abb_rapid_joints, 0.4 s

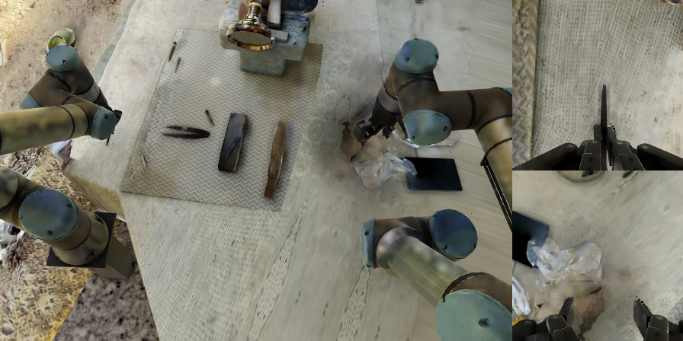R joints 97 -122 128 -97 -91 -17, 247 -310 211, 0 0 -100, -42 91 0, 65. L joints 67 -96 142 -138 -95 -18, 344 454 33, -3 -6 -100, 6 100 -6, 8. Camera -295 -17 1115, 43 1 -90, 5 -100 1
T_ROB_R: MoveAbsJ [97.2,-121.9,128.5,-97.2,-90.6,-17.1], vmax, fine, tool0;
T_ROB_R: g_MoveTo 65.5;
T_ROB_L: MoveAbsJ [67.4,-95.6,142.4,-137.6,-94.6,-18.4], vmax, fine, tool0;
T_ROB_L: g_MoveTo 8.1;

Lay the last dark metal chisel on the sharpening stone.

T_ROB_R: g_MoveTo 65.8;
T_ROB_L: MoveAbsJ [67.4,-98.7,140.7,-133.0,-94.6,-18.4], vmax, fine, tool0;
T_ROB_L: g_MoveTo 0.0;
